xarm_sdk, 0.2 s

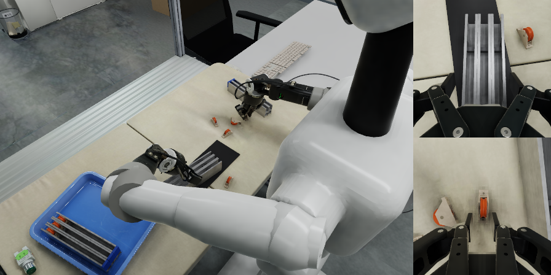R 424 -353 26, 19 -8 -98, -36 -93 0, 29. L 392 22 55, -9 -53 -84, -99 17 0, 83. Camera -22 428 881, 43 -50 -75, -76 -65 0
right.set_servo_cartesian([424.3, -353.3, 25.8, 179.7, -12.2, -21.2])
right.set_gripper_position(274)
left.set_servo_cartesian([392.0, 22.2, 54.7, -179.7, -32.6, -100.0])
left.set_gripper_position(785)

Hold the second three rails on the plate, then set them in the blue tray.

right.set_servo_cartesian([422.9, -353.5, 16.1, 179.7, -11.8, -21.4])
right.set_gripper_position(268)
left.set_servo_cartesian([389.1, 22.1, 43.1, -180.2, -32.6, -99.8])
left.set_gripper_position(751)
